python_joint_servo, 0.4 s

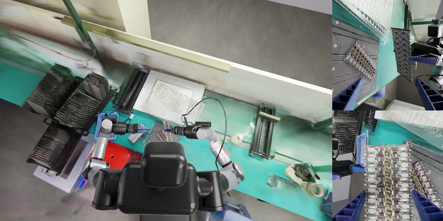R joints -17 -40 22 -105 -85 56 -72, 346 -42 146, 26 80 -54, 9 -58 -81, 74. L joints -20 36 -8 -76 106 79 98, 349 108 156, 10 -93 -36, -5 -37 93, 86. Camera 20 -39 1330, 38 1 -93, 1 -100 -1
right.servo_j([-0.292, -0.704, 0.387, -1.824, -1.476, 0.970, -1.260])
right.gripper.move(0.074)
left.servo_j([-0.342, 0.629, -0.131, -1.325, 1.850, 1.385, 1.712])
left.gripper.move(0.086)

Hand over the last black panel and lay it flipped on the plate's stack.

right.servo_j([-0.352, -0.733, 0.515, -1.947, -1.172, 1.010, -1.138])
right.gripper.move(0.033)
left.servo_j([-0.398, 0.740, -0.196, -1.393, 1.688, 1.395, 1.750])
left.gripper.move(0.087)
